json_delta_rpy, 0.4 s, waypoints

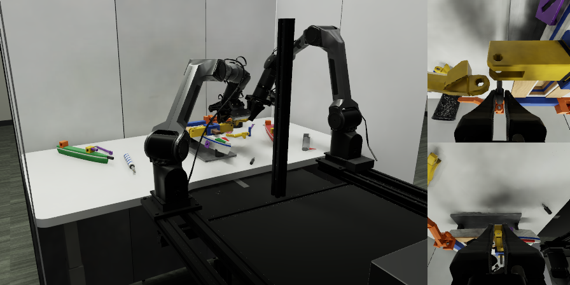R 348 -182 121, 0 50 -87, -100 0 0, 10. L 405 -87 109, 56 0 -83, 0 100 0, 10. Camera -816 626 453, 84 -46 -29, -49 -87 -1

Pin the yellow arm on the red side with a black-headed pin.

{"right": {"position": {"x": -1.2, "y": 6.5, "z": -6.9}, "rotation": {"roll": 0.1, "pitch": 0.2, "yaw": 0.2}, "grip": 0.00}, "left": {"position": {"x": 0.0, "y": 0.0, "z": 0.3}, "grip": 0.00}}
